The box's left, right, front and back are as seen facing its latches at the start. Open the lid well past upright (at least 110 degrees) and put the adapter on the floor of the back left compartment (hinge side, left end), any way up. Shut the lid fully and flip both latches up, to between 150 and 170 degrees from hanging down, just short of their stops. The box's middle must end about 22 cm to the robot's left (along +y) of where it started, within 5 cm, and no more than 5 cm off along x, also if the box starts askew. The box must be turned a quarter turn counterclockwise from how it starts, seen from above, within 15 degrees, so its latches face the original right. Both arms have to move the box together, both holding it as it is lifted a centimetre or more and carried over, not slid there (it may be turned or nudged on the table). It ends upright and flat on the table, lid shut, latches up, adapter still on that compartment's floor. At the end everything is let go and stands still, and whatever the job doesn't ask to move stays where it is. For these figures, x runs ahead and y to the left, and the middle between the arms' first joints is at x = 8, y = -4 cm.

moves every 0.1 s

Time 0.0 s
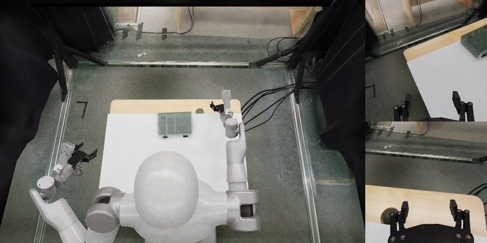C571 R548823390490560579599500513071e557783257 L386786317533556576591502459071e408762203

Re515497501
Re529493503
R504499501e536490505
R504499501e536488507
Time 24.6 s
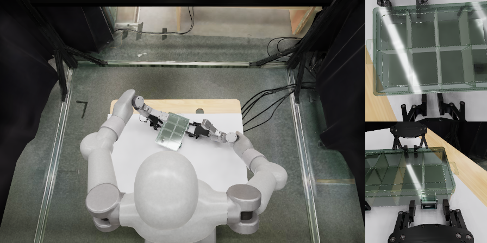C571 R504842358413532537539500592047e583763281 L465841362544588482461500408018e414747309

hold
hold
hold
R500500500500500500466
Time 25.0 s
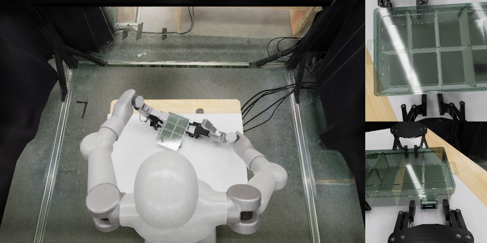C571 R504842358413531537539500592042e583763281 L465841362544588482461500408018e414747309

R500500500500500500466
R500498500500500500477
R499497500500500500488
R499495501497500494488
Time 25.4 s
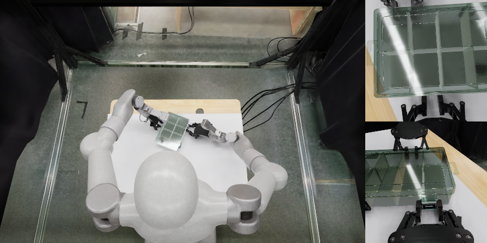C571 R503841357413533537539501592026e584762281 L465841362544588482461500408018e414747309

R500493501495500487488
R501490502493499479490
R501490502491499473490
R501489503491499471490
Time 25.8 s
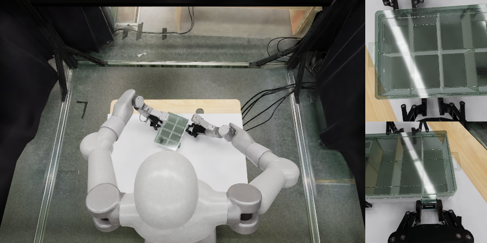C571 R503841357426560531540502592026e591754284 L465841362544588482461500408018e414746309

R500490503491499471490
R499492504490498470490
R495492505490498470490
R494493504490498470490
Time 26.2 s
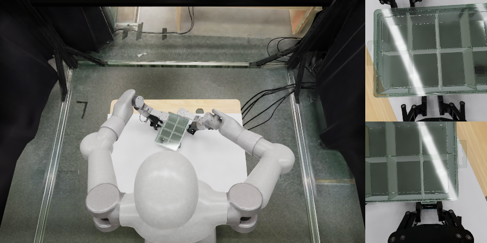C571 R505840357464592514540501592026e583746298 L465841362544588482461500408018e414746309

R494494503490498470490
R496495503490498470490
R497495503490498471490
R500496501492499476490
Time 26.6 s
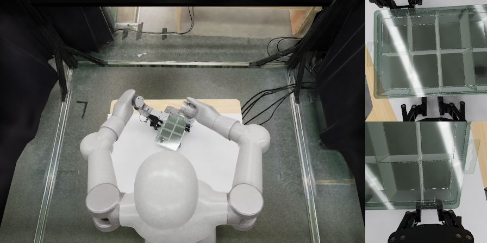C571 R506839356504600497539501592026e560739312 L465841362544588482461500408018e414746309

R504497500495499481490
R504498500497499490490
R503498502500499496490
R502499503
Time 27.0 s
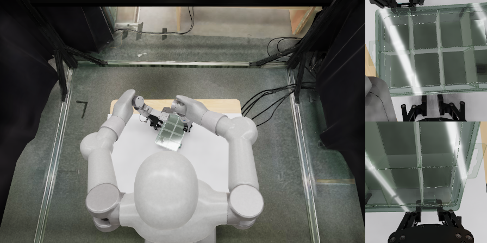C571 R506839356516598492539501592026e548734316 L465841362544588482461500408018e414746309

R502499502
R502500501
R502500501
R502500501
R502500501
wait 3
R502500500500500499518
